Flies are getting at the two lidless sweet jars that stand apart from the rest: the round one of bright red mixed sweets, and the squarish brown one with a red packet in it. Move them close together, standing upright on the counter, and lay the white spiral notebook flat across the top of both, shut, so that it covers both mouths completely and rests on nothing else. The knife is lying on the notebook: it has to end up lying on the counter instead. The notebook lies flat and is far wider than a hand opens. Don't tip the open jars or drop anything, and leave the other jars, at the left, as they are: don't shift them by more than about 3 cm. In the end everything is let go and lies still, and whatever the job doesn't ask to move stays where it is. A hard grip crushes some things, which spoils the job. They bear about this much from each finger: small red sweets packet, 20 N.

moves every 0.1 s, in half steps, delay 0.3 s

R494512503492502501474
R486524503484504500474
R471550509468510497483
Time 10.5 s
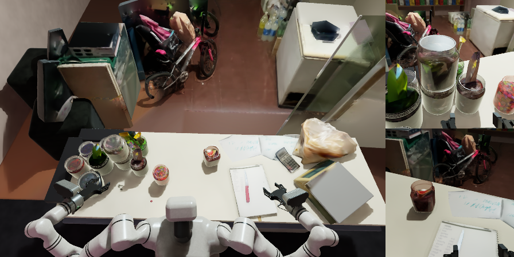C556 R601770345471560575593498537062e600758257 L395769350534558574592495461062e390759263

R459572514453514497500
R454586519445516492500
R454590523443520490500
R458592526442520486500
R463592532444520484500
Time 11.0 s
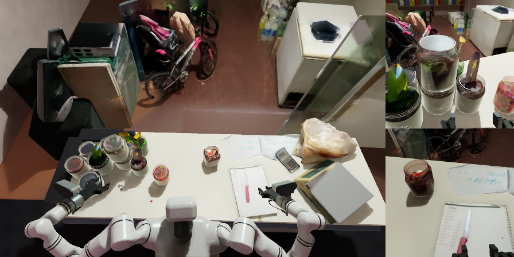C556 R594783346477579557596510525037e605754262 L395769350534558574592495461062e390759263

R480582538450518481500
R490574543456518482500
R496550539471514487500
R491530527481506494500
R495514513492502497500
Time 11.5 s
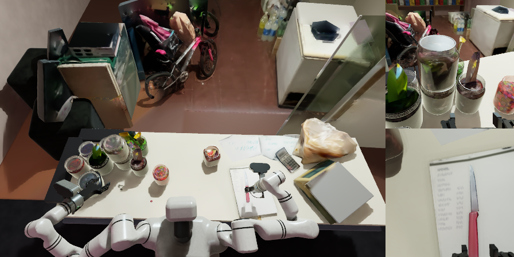C556 R586809351495599512600506498037e614743295 L395769350534558574592495461062e390759263

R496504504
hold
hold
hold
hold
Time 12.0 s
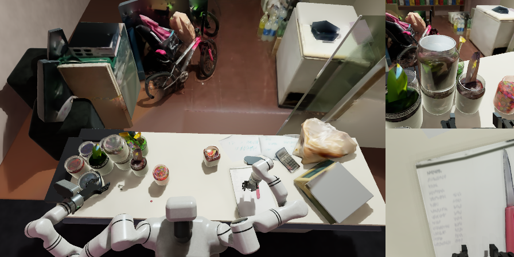C556 R585814356500600501600500492037e609744310 L395769350534558574592495461062e390759263

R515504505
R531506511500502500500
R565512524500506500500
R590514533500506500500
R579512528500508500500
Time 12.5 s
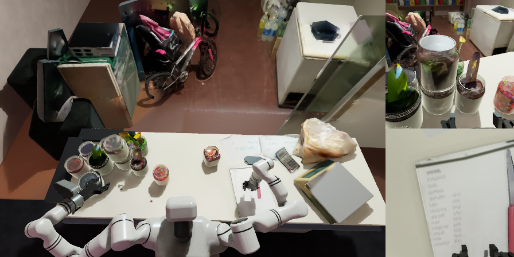C556 R586815356500600500600500493037e609744310 L395769350534558574592495461062e390759263

R554506519500508500500
R523500512
R509498505
hold
hold
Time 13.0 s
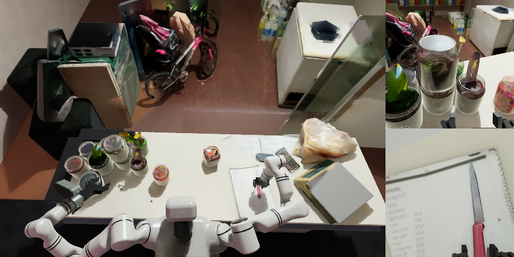C556 R602818361500600499599500489037e610743310 L395769350534558574592495461062e390759263

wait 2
R500510502
R500518502
R500522496
R499520494
R500516496
R500514498
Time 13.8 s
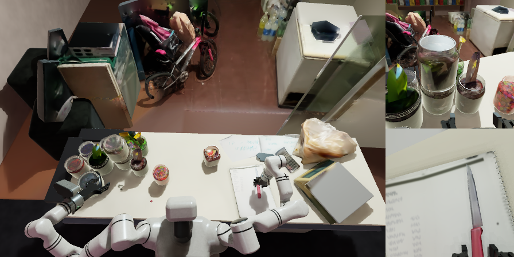C556 R603819362500600500599500489037e609743310 L395769350534558574592495461062e390759263

R500514498
R500516496
R500514496
R500512496
R500510496
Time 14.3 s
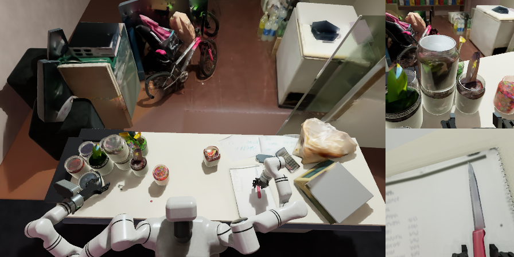C556 R602822362500600500599500489037e609745310 L395769350534558574592495461062e390759263

R502510496
R502510496
R502510496
R502510496
R502510496
R502510496
R502510496
R502510496
R502510496
R502510496
R502510496
R502506496
R502502496
R502502496500500500465
R500504496500500500465
R502502496500500500477
R502502498500500500481
R502502498498500500481
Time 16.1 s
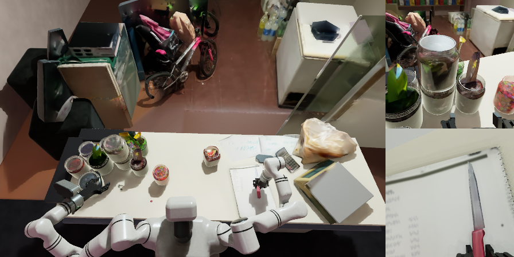C556 R602823362500600500599500489022e609745309 L395769350534558574592495461062e390759263

R500502498498500500481
R500484498
R500466498
R500452502
R500450504
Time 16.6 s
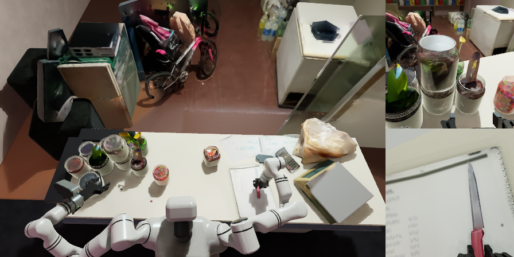C556 R602822361500600500599500489020e609745310 L395769350534558574592495461062e390759263

R500470502
R500488504
hold
hold
hold
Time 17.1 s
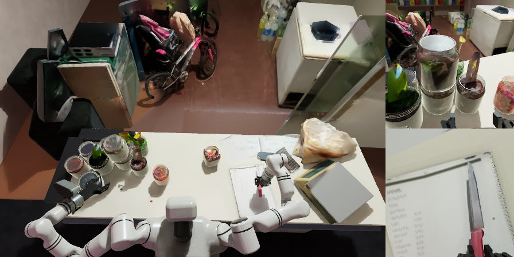C556 R602814361500600500599500489020e610741310 L395769350534558574592495461062e390759263

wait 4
R486500497
R473500493500498500490
R440500484500494500490
R417502476500492500490
R391504471500488502490
R378504468500488500490
R370502467500486500490
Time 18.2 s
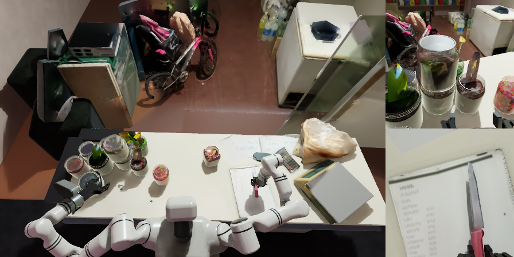C556 R595813360500600500600500490020e609742311 L395769350534558574592495461062e390759263

R370502469500484502490
R374510470500484502490e456510559
R378518470500486502490e450508561
R424540486500490502490
R468562497500494502490
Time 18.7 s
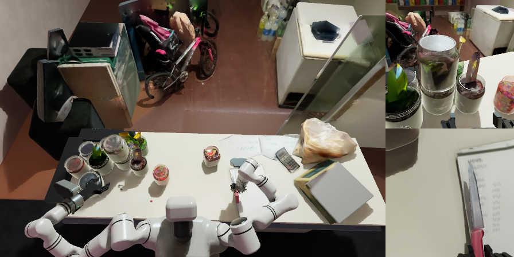C556 R565814351501600500600499498020e602749319 L395769350534558574592495461062e390759263

R494554499
R495534494
R498516498
R498508496
R498504498
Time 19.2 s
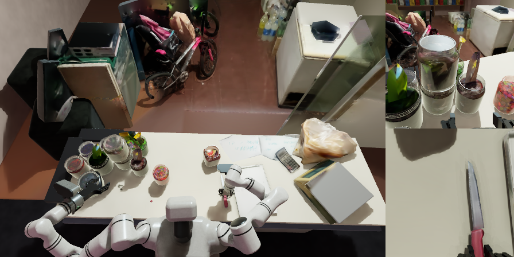C556 R553824349500600500600500503020e596754324 L395769350534558574592495461062e390759263

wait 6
R500500500500500500515
R500500500500500500515
R500500500500500500513
hold
hold
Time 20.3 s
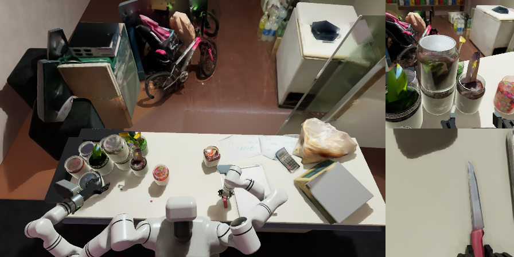C556 R552826349500600500600500503026e596755323 L395769350534558574592495461062e390759263

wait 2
R500486500
R500470500
R514440519504498500529
R528422533506498499529
R559444570512498499518
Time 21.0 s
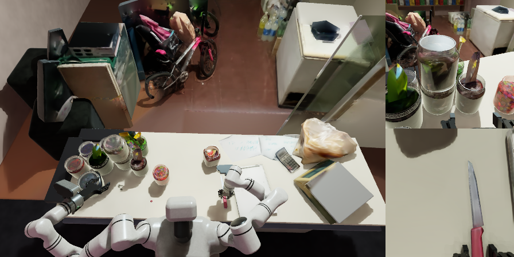C556 R552824348499600499600501503034e597754323 L395769350534558574592495461062e390759263

R580474594516496500500
R593492605518500500500
R593498603516500500500
R593500603516500500500
R591498603516500500500
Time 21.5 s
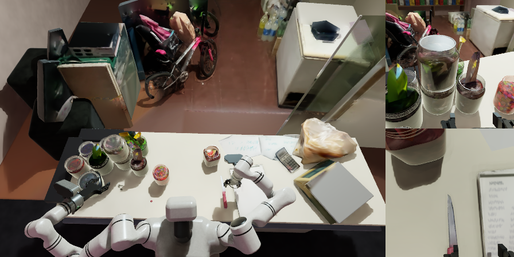C556 R564813363498600508600501508061e601745323 L395769350534558574592495461062e390759263

R589502604516500500500
R587504606518500502500
R576508599516500502500
R567512588514500503500
R540510562510500501500
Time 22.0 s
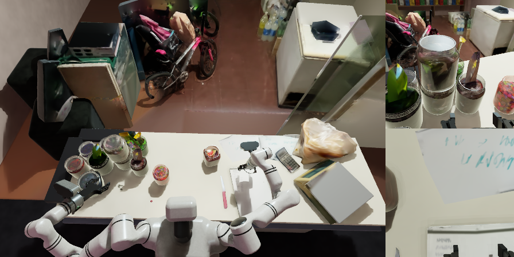C556 R587814390497598522599500511061e603743322 L395769350534558574592495461062e390759263

R522506538506502501500
R504502520
R499498508
R494496505
R496496502
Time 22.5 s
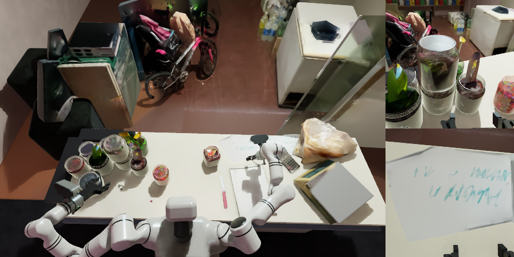C556 R600817405497595530599500512061e599742327 L395769350534558574592495461062e390759263

R498498502
R498498502
hold
R498498502
hold
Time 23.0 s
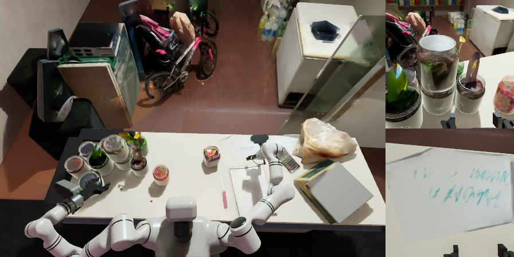C556 R600817406497595531599500512061e599742327 L395769350534558574592495461062e390759263

hold
R498508500
R500518500
R500534498
R503546494
R504540481
R507526471
R510514461498502500500
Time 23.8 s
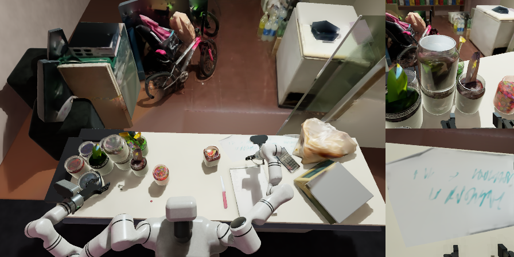C556 R599820407496595532599500512061e599744327 L395769350534558574592495461062e390759263

R514506456496504500500
R521502446494510499500
R524502437492514499500
R529504429490514499500
R531506427490514499500
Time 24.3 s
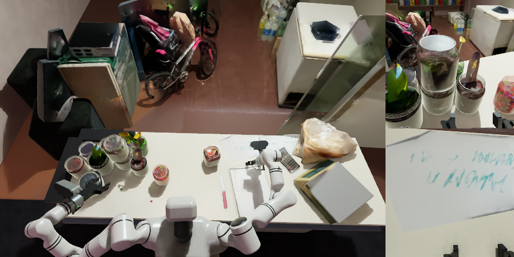C556 R600824399496595531600501510061e602747321 L395769350534558574592495461062e390759263

R529506427490514499500
R529506425488514499500
R527504429490514499500
R525504429490514497500
R520506444492510499500
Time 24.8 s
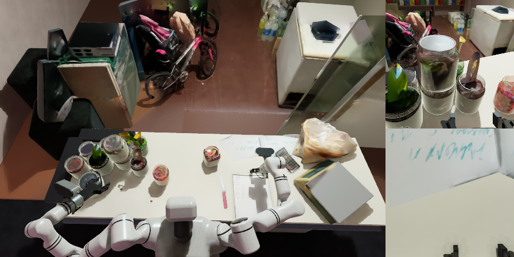C556 R605824385499597525600501498061e608747311 L395769350534558574592495461062e390759263

R516504460494506499500
R510504477
R505504485e498508496
R503504490
R501504492
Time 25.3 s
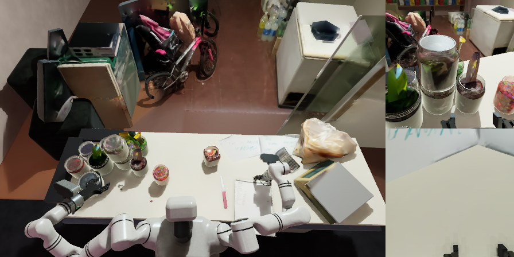C556 R609824374502598520599501489062e611746304 L395769350534558574592495461062e390759263

R501504492
R501504492
R501504494
R501502494
R500502496
hold
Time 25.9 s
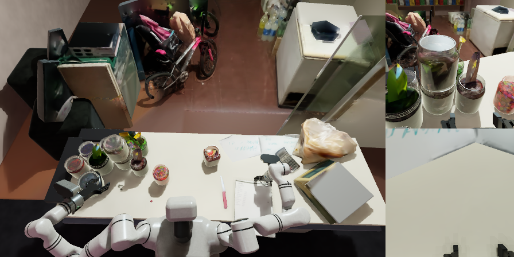C556 R610824373502598520599500489062e611747303 L395769350534558574592495461062e390759263

hold
hold
R500488504 L510502501496502504500
R501474506 L520504502491506509500
R501440508 L543506504480514518500
R503412512504502500500 L559508506471520527500
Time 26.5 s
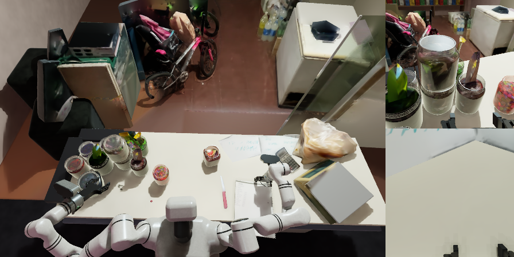C556 R610825372502598519599500489062e611746303 L395769350534558574592495461062e390758264

R495420468519526510500 L577510508463528534500
R488442423532550519500 L586512511459534536500
R495472372529558525500 L588510515460538538500
R491476368529556527500 L584508520461540536500
R488484366526554534500 L596508531480528522468
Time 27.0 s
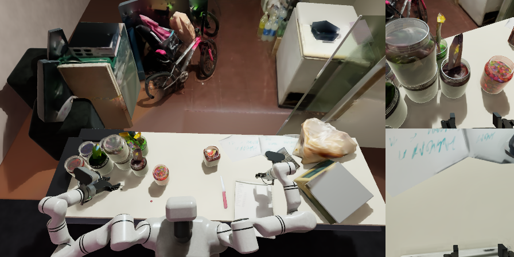C556 R607809368499596527597508476062e612742294 L409772351532580551586498449062e381744273

R487484369526554540500e375550314 L607506543499512508468
R479490371527556544500e337556338 L619518544506508501478
R467500373527556546500 L622520552510506499495
R462508379536554535500 L626522552510506497500
R464514383542554522500 L630524549510508495500
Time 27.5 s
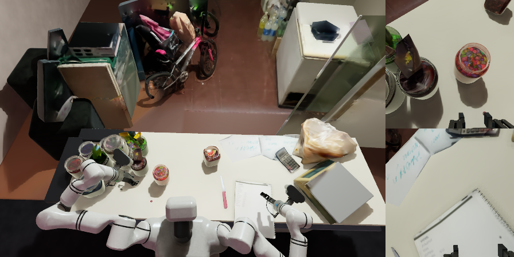C556 R604803337491585552569543442062e595750248 L434778356525594525575498434033e378720302

R458524388546554521500 L619528540510508495500
R459530392549554523500 L606534534508508495500
R457538398551550527500 L568532521504506496500
R456542402553546527500e448500519 L540526514502504496500
R467554435547538525500e499508506 L513516507
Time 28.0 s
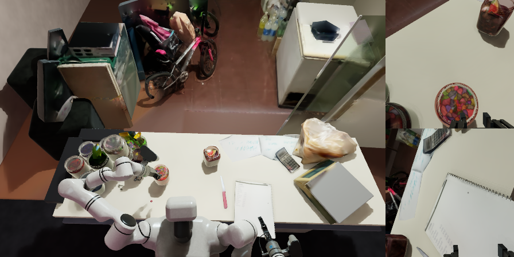C556 R593807307499560580531576443062e545761232 L461787368526592530575500434031e388721326

R480566464539530524500 L506504501
R488554497530518515500
R495538511519510512500
R503518508509504505500
R504508504
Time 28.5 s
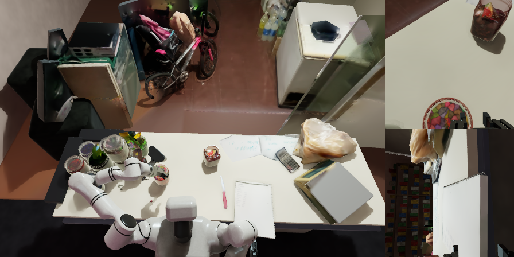C556 R583820290518526595500596474062e534766238 L468791370529591531573500432031e393726332

R506502499
R506502499
R506502499
R506502497
R504500498
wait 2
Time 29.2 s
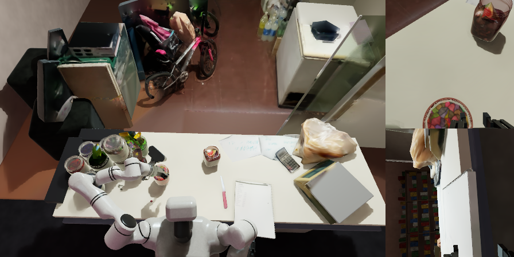C556 R582823292520521596495598480062e539770240 L468791370529591531573500432031e393726332

hold
hold
L500512502
L500524502
L500534500
L500536502
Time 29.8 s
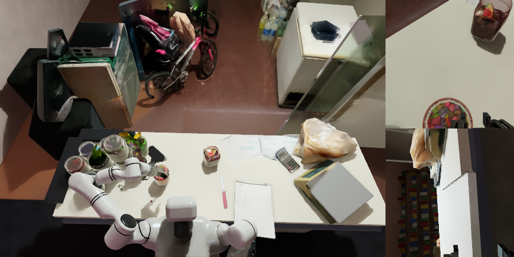C556 R583823292520521596495598480062e539769240 L468791371529591531573500432031e393726332

L500532496
L499530490
L501518490
L499508492
L497506494
